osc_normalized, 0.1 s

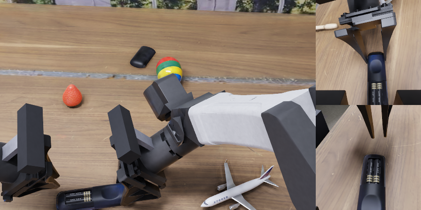R 292 83 15, -22 76 -61, 96 29 2, 39. L 269 200 77, 31 -71 -63, -95 -21 -23, 15. Camera -121 1 704, 67 4 -74, 6 -100 0

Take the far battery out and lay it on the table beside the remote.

[0.000, 0.000, 0.000, 0.000, 0.000, 0.000, 1.00, -0.001, -0.008, -0.025, 0.000, 0.000, 0.000, 0.60]
